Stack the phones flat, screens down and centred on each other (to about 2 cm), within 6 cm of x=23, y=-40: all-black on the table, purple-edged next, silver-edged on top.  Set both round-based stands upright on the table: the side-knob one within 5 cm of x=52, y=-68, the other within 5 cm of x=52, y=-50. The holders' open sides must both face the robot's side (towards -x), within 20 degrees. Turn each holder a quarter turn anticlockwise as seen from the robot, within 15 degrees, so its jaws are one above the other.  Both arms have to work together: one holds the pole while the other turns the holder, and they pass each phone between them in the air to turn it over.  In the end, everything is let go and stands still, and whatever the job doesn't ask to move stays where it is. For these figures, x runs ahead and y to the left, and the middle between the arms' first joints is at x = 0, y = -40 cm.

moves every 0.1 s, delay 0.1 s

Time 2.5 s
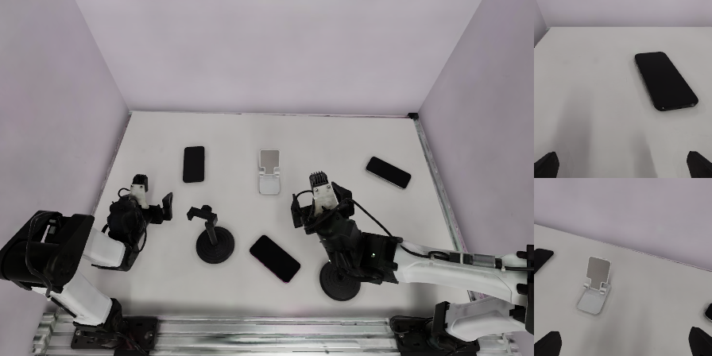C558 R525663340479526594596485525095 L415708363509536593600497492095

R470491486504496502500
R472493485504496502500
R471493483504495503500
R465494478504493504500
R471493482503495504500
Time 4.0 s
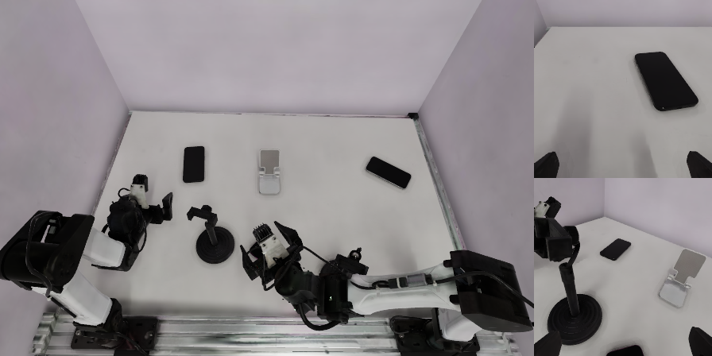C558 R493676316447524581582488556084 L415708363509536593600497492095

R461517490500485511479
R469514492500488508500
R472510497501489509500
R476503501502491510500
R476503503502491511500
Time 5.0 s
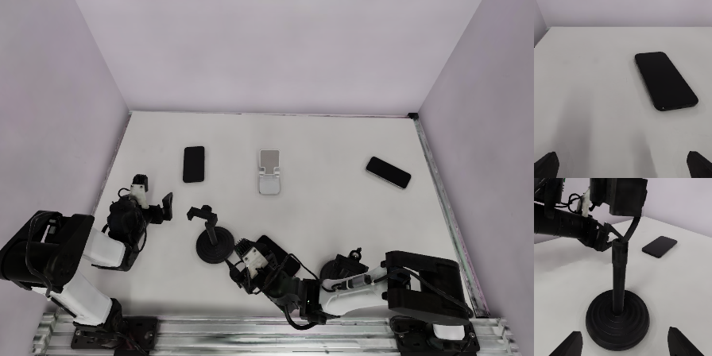C558 R479693313430520568569495572064 L415708363509536593600497492095

R486488506502497508500
R486491507502497508500
R486492507502497507500
R489491506502498507500
R491488505502499506500
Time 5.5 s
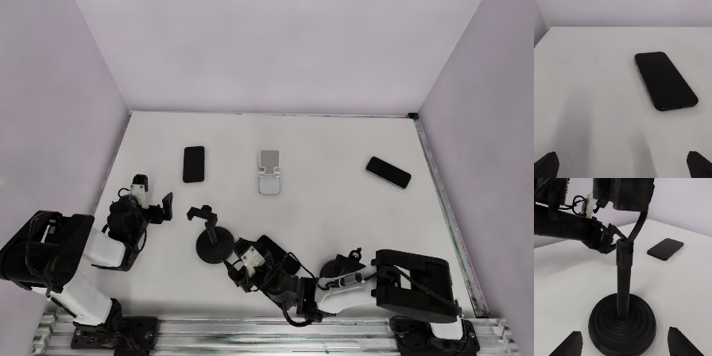C558 R477695315427518566567497574064 L415708363509536593600497492095

R492485504502499506500
R492484503502499506500
R492485503502499506500
R493485504502500506500
R493486504502500505500
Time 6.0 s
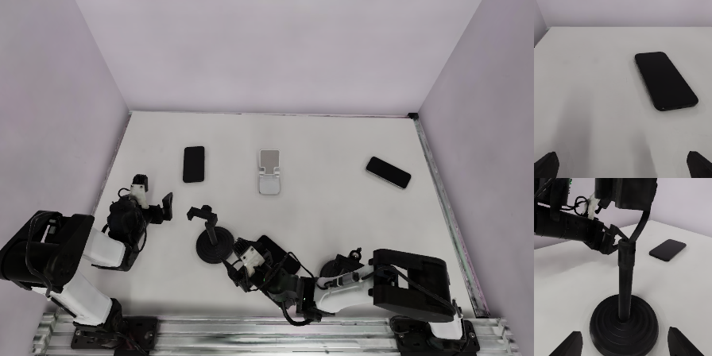C558 R476694315427517566566498575064 L415708363509536593600497492095

R493487504502500505500
R493487504502500505500
R494487504502500505500
R494488504501500505500
R494488504501500505500
R494488504501500504500
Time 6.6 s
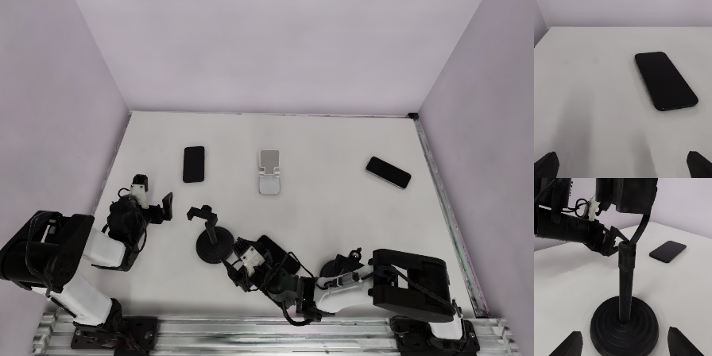C558 R476694315427517566566498575064 L415708363509536593600497492095

R494488504501500504500
R494488504501500504500
R494488504501500504500
R494488504501500504500
R495490504501500504500
R497493502501500503500
R499497501
hold
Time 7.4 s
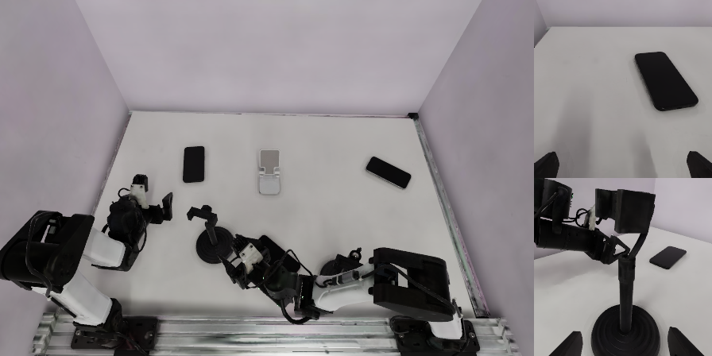C558 R475691316426514566567499575064 L415708363509536593600497492095

hold
hold
hold
R496504503
R494508505
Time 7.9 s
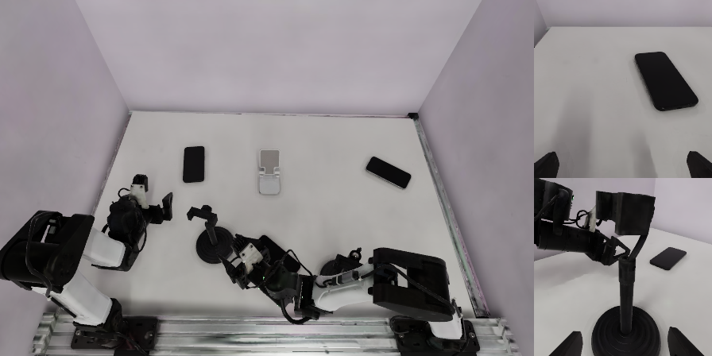C558 R475691316426513566566499575064 L415708363509536593600497492095

R487518513
R482526518501500501500
R479527521
R481524519
R483516515
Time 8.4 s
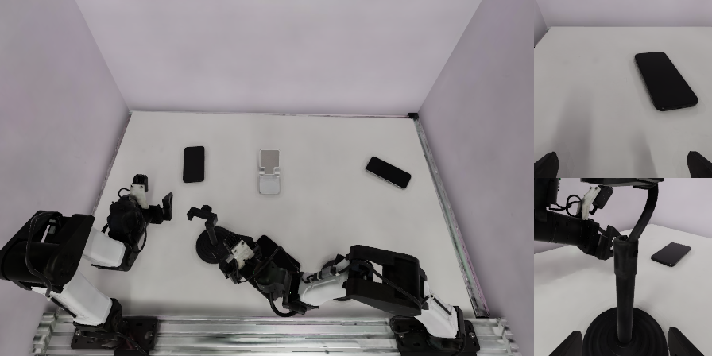C558 R468703323427514567567499574064 L415708363509536593600497492095

R488503508501499503500
R489501506501499503500
R491502505
R490504506
R492505507
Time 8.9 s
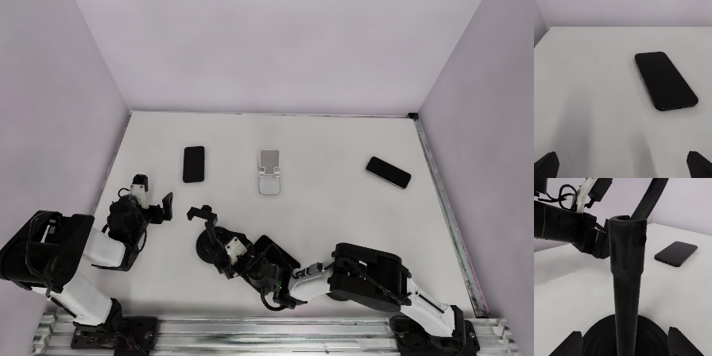C558 R464705326426511566567500574064 L415708363509536593600497492095

R493505506
R495504504
R494504504
R495506504
R494507504
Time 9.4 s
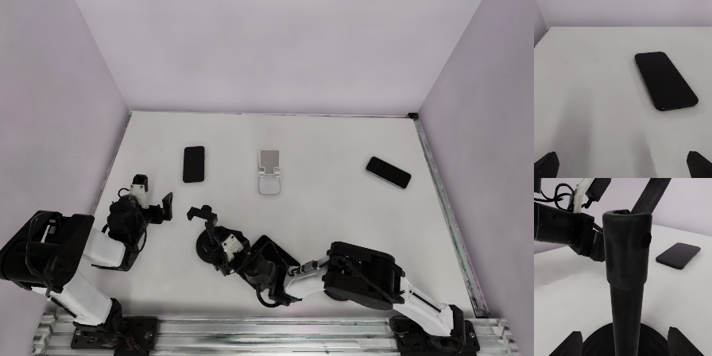C558 R461705328426510566567501574064 L415708363509536593600497492095

R497507503
R498506501
R500505500
R500504500
R500505499
R500505499
R500505500
R500505500
R500505500
R500505499
R500505499
R500505500
R500505500
R500505500
R500505500
R500505500
R500504500
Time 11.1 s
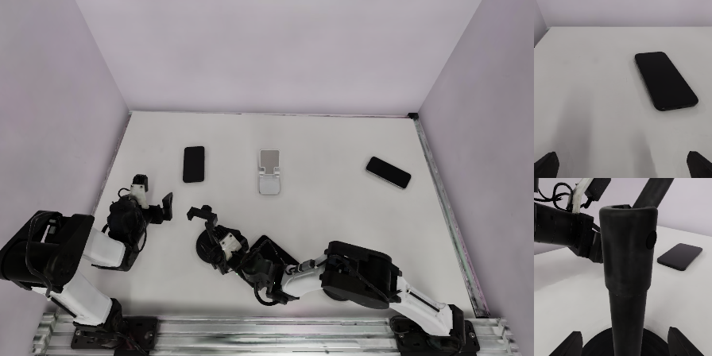C558 R460706329426510566567500575064 L415708363509536593600497492095

R500504500
R500502500
hold
hold
R500501500500500500460
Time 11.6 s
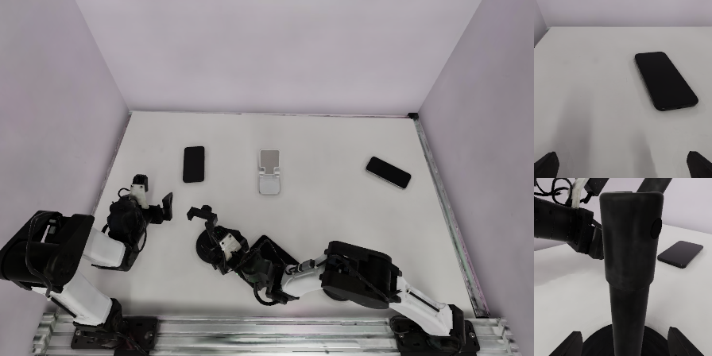C558 R460707329426511566567500575064 L415708363509536593600497492095

R500500500500500500460
R500500500500500500460
R500500500500500500476
R500500499500500500482
R500500499500500500485
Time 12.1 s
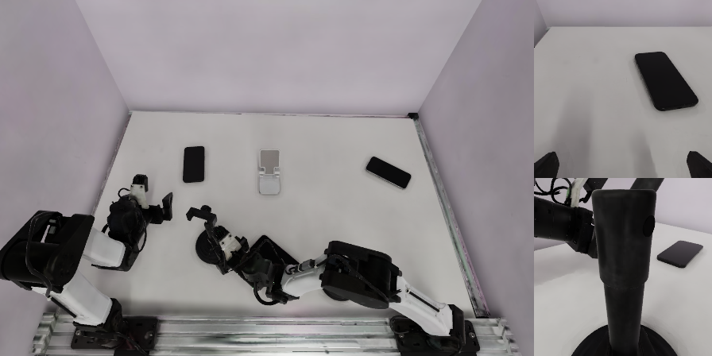C558 R460707329426511566567500575017 L415708363509536593600497492095

R500500499500500500485
R500500499500500500485
R500496499500500501490
R499493499
R498485500501500504490
R498477500501500505490
R497468500502500507490
R496460500502500509490
R496457500503500509490
R496455500503500510490
R496454500503500510490
R496455500503500510490
R496455500503500510490
R496455500503500510490
R496455500503500510490
R496455500503500510490
R496455500503500510490
R496456500503500510490
R497458501503500511490
R497463501503500510490
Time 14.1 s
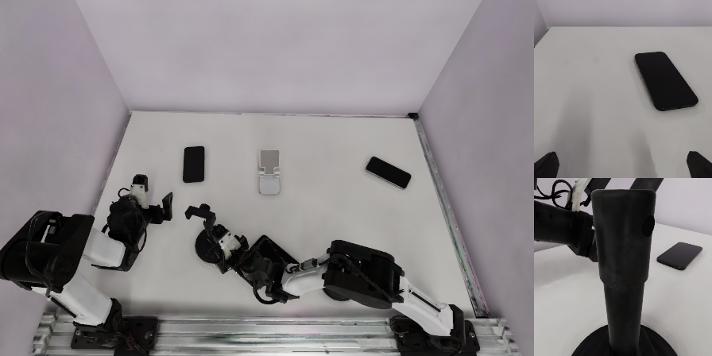C558 R460704329426511566567500575017 L415708363509536593600497492095

R497467501503500510490
R497468500503500510490
R497468500503500510490
R497468500503500510490
R497468500503500510490
R497468501503500510490
R497468501503500510490
R497468501503500510490
R497468500503500510490
R497468500503500510490
R497470500503500509490
R498473501502500509490
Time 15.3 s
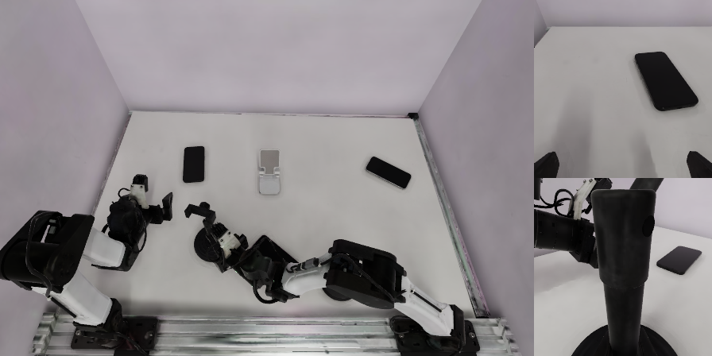C558 R460702329426510566567500575017 L415708363509536593600497492095

R498476501502500508490
R498477501502500508490
R498478500502500508490
R498476500501500506490
R498474500500501505490
R501465504496502502490
R503459507493503499490
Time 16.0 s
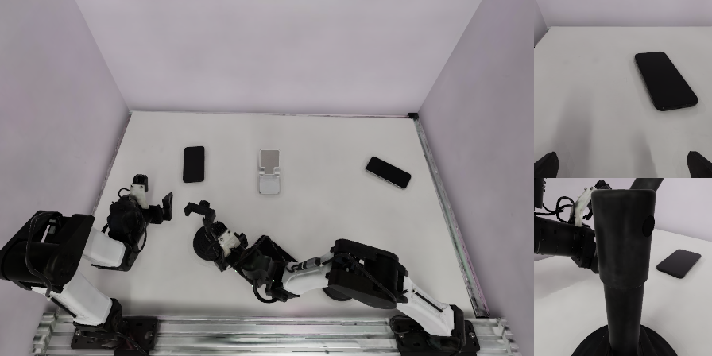C558 R460700329426511566567500575017 L415708363509536593600497492095

R508455517489503498490
R512455525486503499490
R511471524488503500490
R516487531488503498490
R518501532487502497490
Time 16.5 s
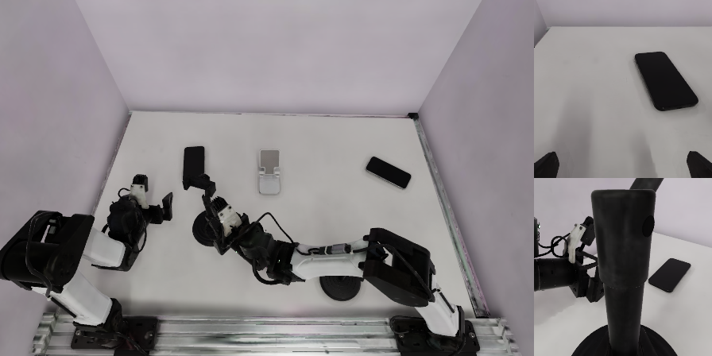C558 R463682337428517568569508572017 L415708363509536593600497492095

R515509524488500496490
R518504527489500498490 L507498501
R521495530490499501490 L513496502501501500500
R516487524493499504490 L514496502
R519484525494499505490 L523490504501501500500
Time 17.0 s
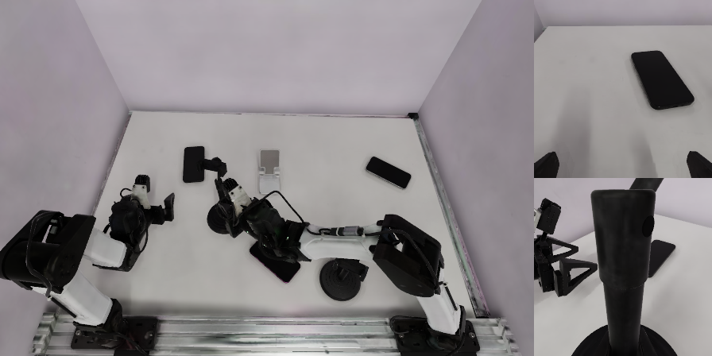C558 R471687349430532564570512570017 L418708362511537592599498489095

R520486523494499505490 L530486506502501499500
R520491520494498504490 L535482508503501499500
R522496518494498503490 L538476510505500498500
R525500517494498503490 L536474510505499498500
R528504516494498502490 L538474509505499497500
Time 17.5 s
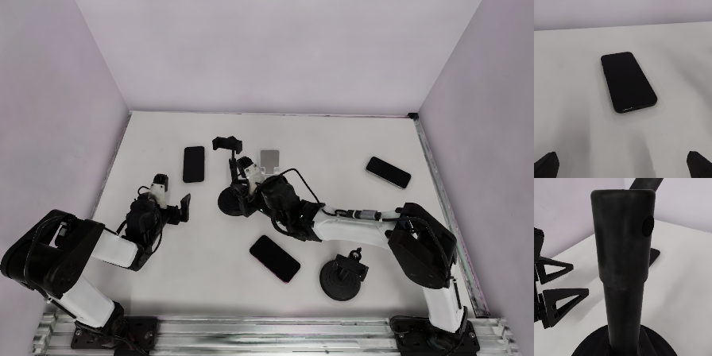C558 R479682359429532563570517570017 L433706363517537592598500482095

R521506509495498501490 L526478508504497497500
R522506507495498501490 L526478508504497497500
R523505505496497502490 L529478507504497497500
R528505506496497502490 L538474508504499497500
R522503504497497502490 L530477507504499497500
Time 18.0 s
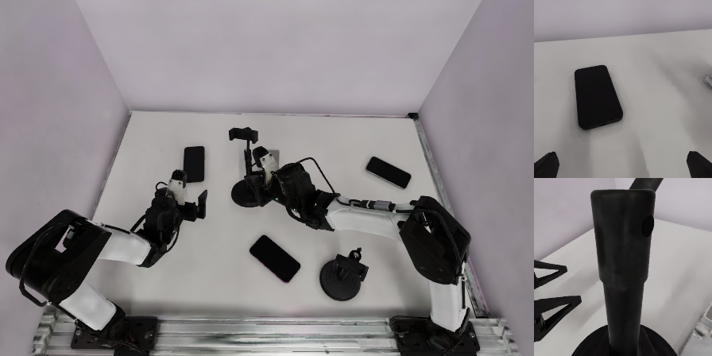C558 R488683364428536560569521570017 L447701364520533592598500479095

R525501507499498503490 L528479507503498497500
R526501505499498503490 L529482506503497498500
R529502503500497503490 L539480506503498497500
R521499502501497503490 L531484506503499497500
R522496503503497504490 L529488505
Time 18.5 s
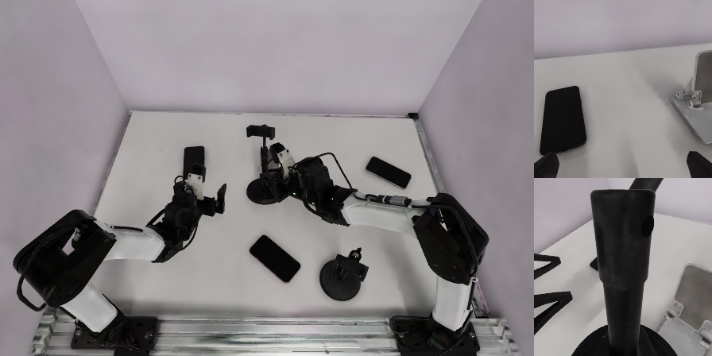C558 R499685368429538559569524568017 L461693365525528593597498475095

R523495501505496505490 L528490505501498499500
R528496500505496505490 L538486506
R521497500505497504490 L532488504502499498500
R522497502507497504490 L531489503501499498500
R522497500509497504490 L530489503501498499500
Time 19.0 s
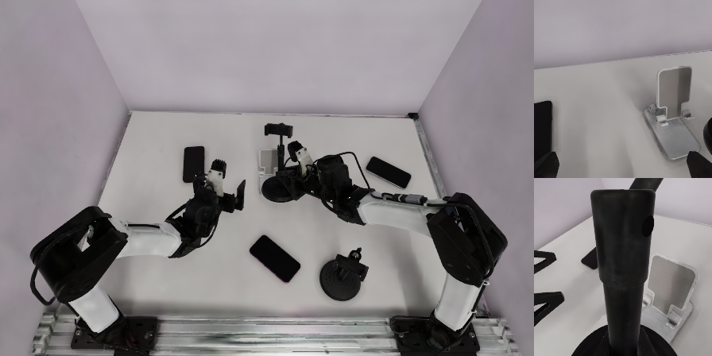C558 R510684370428536559568523569017 L473690366527526593596498473095

R527500499509496504490 L539486503502499499500
R521499499508497503490 L533487502
R521499504510497503490 L532488501502499498500
R520501504512497503490 L531489502
R524504504513497503490 L540485502502498499500
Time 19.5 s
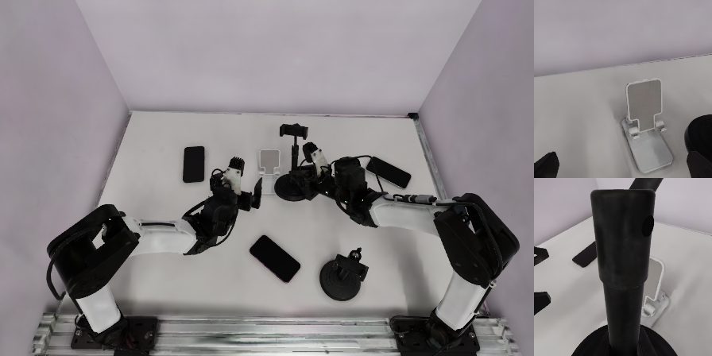C558 R519686371427531560567519572017 L486686367529523593596499471095

R519504503511498503490 L533487500
R518507508512498503490 L531488500501499499500
R514510510513498502490 L530489501501498500500
R516517513514498502490 L539486501501498499500
R513525510510499500490 L532489499
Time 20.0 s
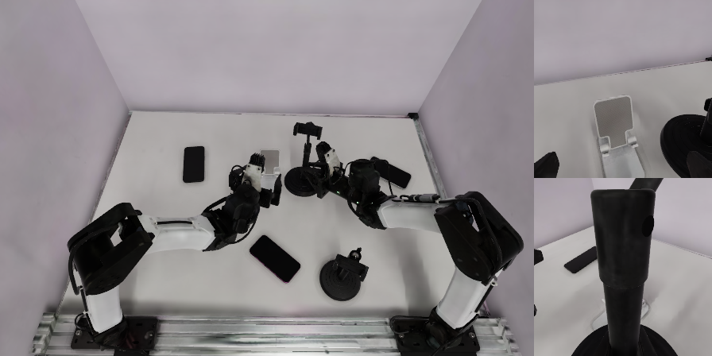C558 R527684375426520565567511573017 L501681367531520593595498469095

R514535510507499499490 L532490498501499499500
R512537509507499499490 L531490499
R512536512509499500490 L539486501502498500500
R510531509507499500490 L532489499
R509530507506500500490 L532490497501499500500
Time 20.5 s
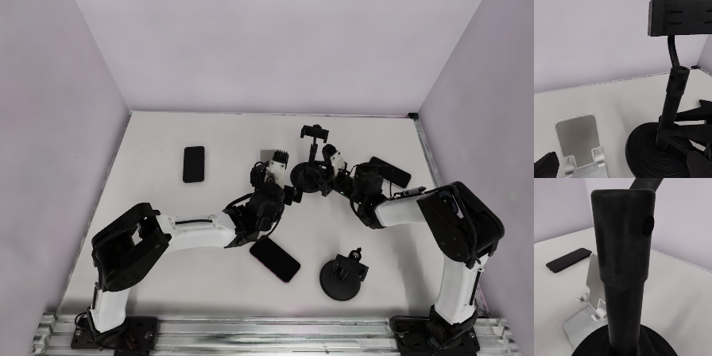C558 R532693381428516567569504573017 L515676366534517593594497466095

R505525504506499500490 L530492498501499501500
R503524504507498501490 L533490500
R503524503505498500490 L526493498
R503527502503499500490 L520495497501499502500
R501525501 L515497498
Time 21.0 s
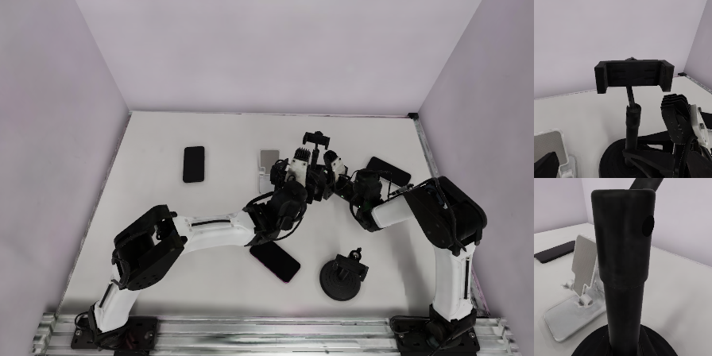C558 R534700383428515568569501573017 L526673365535516592594497465095

R500522500503499501490 L514496500
R499524500 L510496499
R500522500 L506497499
R499519500 L503498499
R500518499501499501490 L503498500
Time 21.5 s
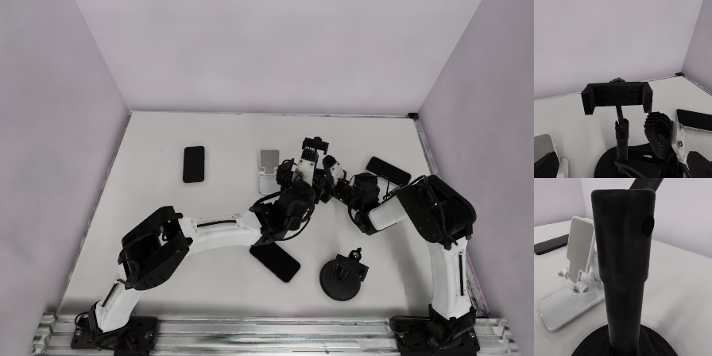C558 R534705383428514568569501573017 L529672365535516593594498465095

R500516499 L503497500
R500517499 L503497500
R500519499 L503497500
R500519499 L503497500
R500517498 L502498499
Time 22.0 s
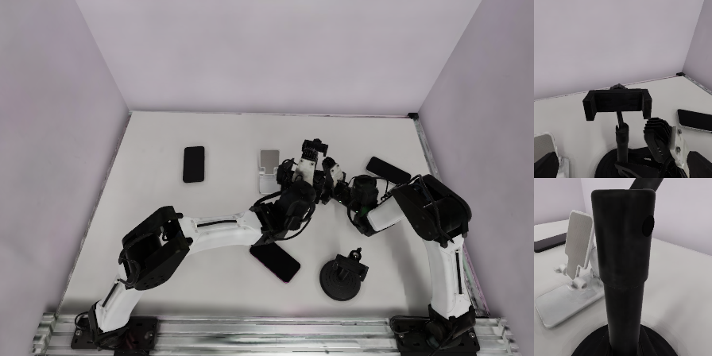C558 R534707383428513568569500573017 L529672366534515593594498466095

R500516498
R500516498
R500516498
R500516498
R500516498
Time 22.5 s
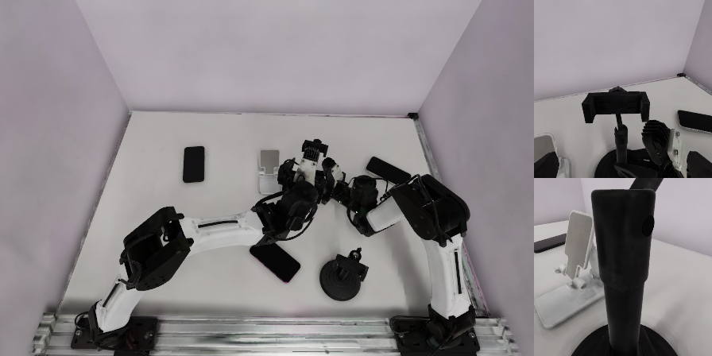C558 R534707383428513568569500573017 L529672365533515593594499467095

R500516498
R501516498
R501515497
R502515497
R502515497496500498490
R502515497496500498490
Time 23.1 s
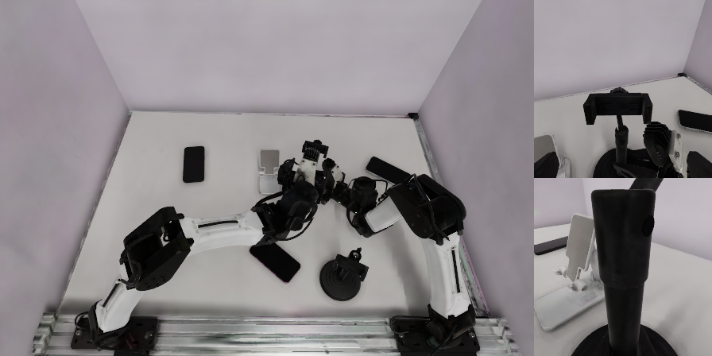C558 R533707383427510568568499573017 L529672365533515593594499467095

R502516497496500498490
R502515497496500498490
R502516497496500498490
R502515497496500498490
R502515497496500498490
R502515497496500498490
R502516497496500498490
R502516497496500498490
R502515497496500498490
R502515497496500498490
R502515497496500498490
R502515497496500498490
R501513498497500499490 L501500505501500499500
R501510498498500499490 L502500510502499499500
R500507499499500500490 L505500520502499498500
R500506500 L505498526503498497500
R500505500 L504496526503498497500
R500505500 L501495526502499497500
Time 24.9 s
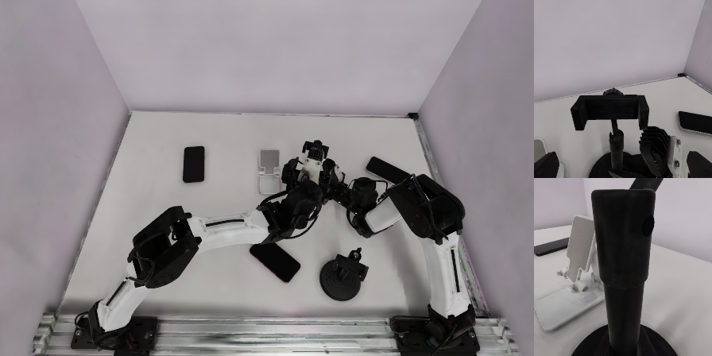C558 R533707383427509568568499573017 L533674369532514594595500468095

R500505500 L500494523502500497500
R500505500 L502494519
R500505500 L502496516
R500505500 L503498514
R500505500 L501499512
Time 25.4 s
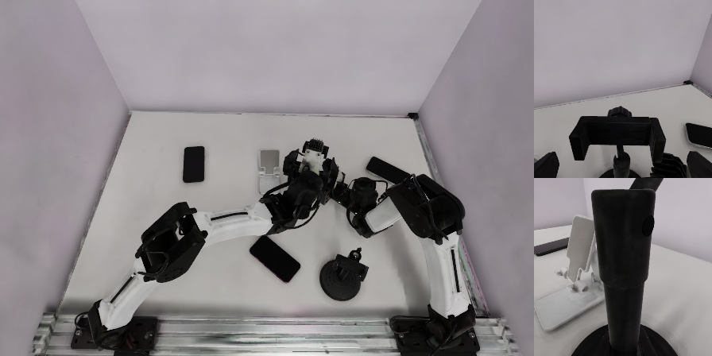C558 R533707383427509568568499573017 L533673375531512594595498469095

R500505500 L501499512
R500505500 L500500513
R500505500 L500500513
R500505500 L499501511
R500504499 L498501509
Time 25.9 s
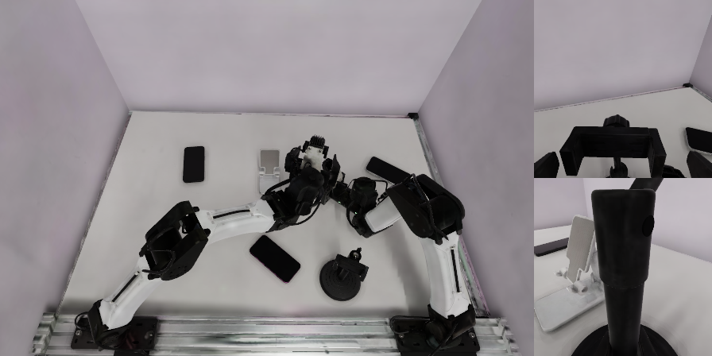C558 R533707383427509568568499573017 L534673378531511594595498469095

R500504499 L498500507
R501505499 L499499506
R501505499 L499499506
R501504499 L498499506
R501504499 L498500506
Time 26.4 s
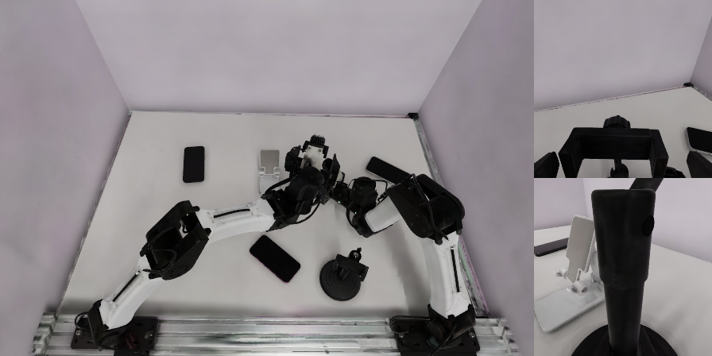C558 R533707384427509568568499573017 L534673378531512594595498469095

R501504499 L498500506
R501504499 L498500506
R501505499 L498500506
R501504499 L498500506
R501504499 L498500505
R501504499 L498500504
R501504499
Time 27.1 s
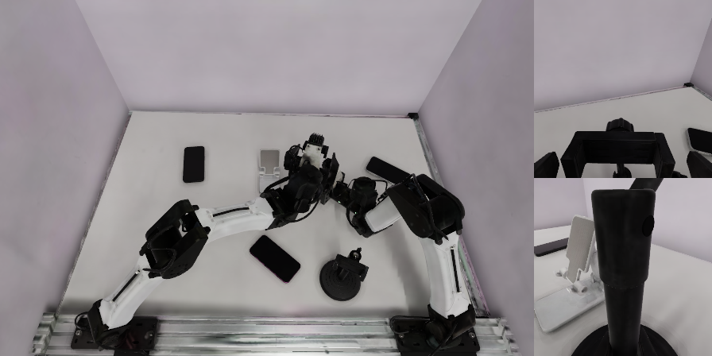C558 R533707384427509568568499573017 L533673379531512594595498469095

R500504499
R500504499
R501504499
R501504499
R500504499
R500504499
R501504499
R501504499
R500504499
R500504499
R501504499
R501504499 L500500500500500500460
R500504499 L500500500500500500460
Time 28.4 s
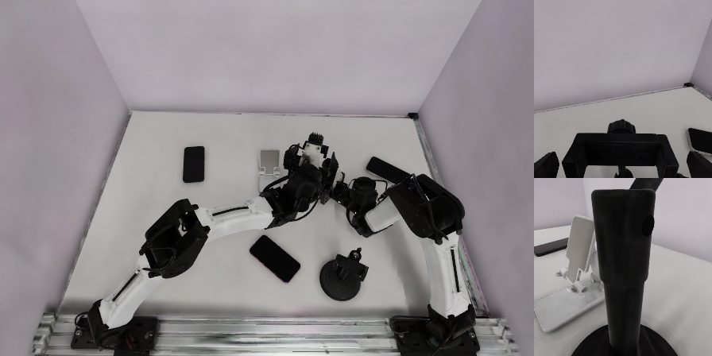C558 R533707384427509568568499573017 L533673379532512594595498468081

R500504499 L501500499500500500460
R500504499 L501500499500500500460
R500504499 L501500499500500500460
R501504499 L501500499500500500460
R501504499
